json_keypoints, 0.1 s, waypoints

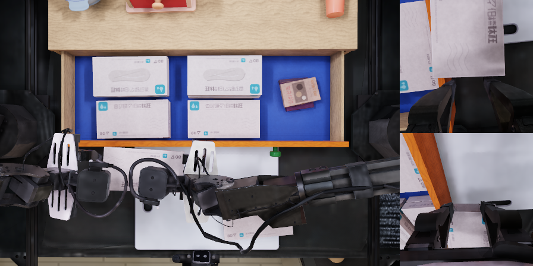R -85 30 118, 4 31 -95, -99 10 -1, 34. L -77 218 138, -2 -35 -94, -100 6 0, 35. Camera 1 -3 755, -1 1 -100, 0 -100 -1
{"right": {"points": [-89.9, -7.4, 232.2, -57.6, 27.0, 118.6, -111.7, 32.4, 117.8]}, "left": {"points": [-74.9, 259.8, 250.4, -104.6, 219.7, 137.9, -50.2, 216.4, 137.9]}}

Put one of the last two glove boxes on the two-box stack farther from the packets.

{"right": {"points": [-46.6, 13.3, 256.8, -13.1, 49.9, 144.3, -66.7, 58.1, 144.0]}, "left": {"points": [-38.6, 267.8, 253.4, -68.1, 227.1, 141.0, -14.2, 223.0, 141.4]}}
